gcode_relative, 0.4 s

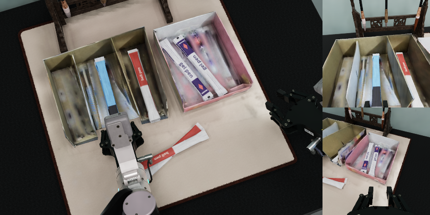R 419 -261 122, 78 41 -47, 47 -88 1, 28. L 489 58 29, 86 0 -50, 0 -100 0, 28. Camera 179 49 1000, 31 -9 -95, -28 -96 0

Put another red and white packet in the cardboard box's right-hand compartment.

T1 G91 G1 X0.0 Y0.0 Z0.0 A0.0 B0.0 C0.0 S28.2
T2 G91 G1 X-8.6 Y1.2 Z7.4 A-0.7 B0.2 C-12.5 S27.7
